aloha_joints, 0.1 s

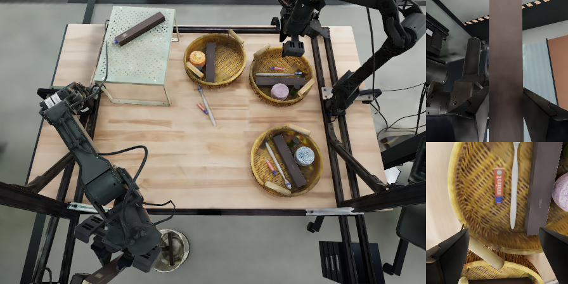R joints -44 86 67 -67 -5 136, 179 -256 133, -1 13 -99, -100 2 2, 63. L joints -52 133 130 -54 44 -132, -511 216 214, -74 30 -61, -39 -92 2, 27. Camera -438 -11 854, 34 0 -94, 0 -100 0
[-0.909, 2.322, 2.264, -0.935, 0.769, -2.310, 0.34, -0.776, 1.507, 1.171, -1.167, -0.092, 2.380, 0.78]

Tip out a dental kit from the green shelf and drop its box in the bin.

[-0.918, 2.316, 2.256, -0.927, 0.774, -2.356, 0.28, -0.776, 1.507, 1.171, -1.167, -0.092, 2.380, 0.78]
